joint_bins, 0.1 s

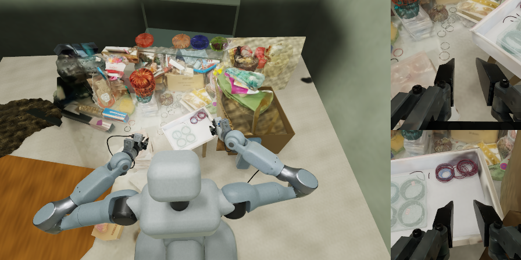R joints -20 17 -15 130 105 -41 41, 498 -187 495, 70 27 -66, 36 -93 0, 25. L joints 76 -16 -32 -140 -93 35 -39, 444 207 480, 76 -24 -61, -29 -96 1, 24. Camera -195 -47 1625, 51 -3 -86, -6 -100 0

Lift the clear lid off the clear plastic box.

154 137 103 121 141 128 137 60 95 113 153 130 119 147 112 60
